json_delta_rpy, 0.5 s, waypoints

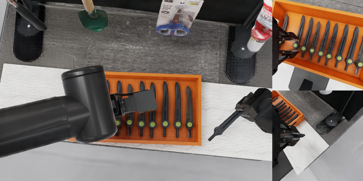R 457 -264 94, 18 18 -97, -66 -71 -25, 13. L 408 69 29, 0 0 -100, -95 -30 0, 29. Camera 298 -21 950, 21 2 -98, 9 -100 0

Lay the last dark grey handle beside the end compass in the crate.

{"right": {"position": {"x": -2.4, "y": 78.6, "z": 0.1}, "rotation": {"roll": 0.5, "pitch": 0.0, "yaw": 0.6}, "grip": 0.00}, "left": {"position": {"x": -0.6, "y": -1.1, "z": 17.6}, "rotation": {"roll": -0.2, "pitch": -0.7, "yaw": 0.4}, "grip": 0.30}}
